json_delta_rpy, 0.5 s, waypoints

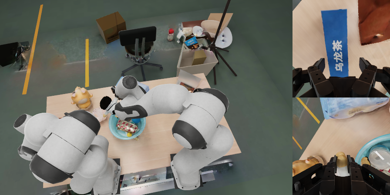R 409 146 205, 28 31 -91, -61 -68 -41, 19. L 159 501 125, -9 -16 -98, 87 -49 0, 70. Camera -123 -5 1179, 46 -3 -89, -7 -100 -1

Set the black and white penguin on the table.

{"right": {"position": {"x": -29.4, "y": -120.8, "z": 25.5}, "rotation": {"roll": -4.8, "pitch": 8.8, "yaw": 1.4}, "grip": 0.00}, "left": {"position": {"x": 61.4, "y": -118.6, "z": 20.5}, "rotation": {"roll": 0.1, "pitch": 0.2, "yaw": -13.0}, "grip": 1.00}}
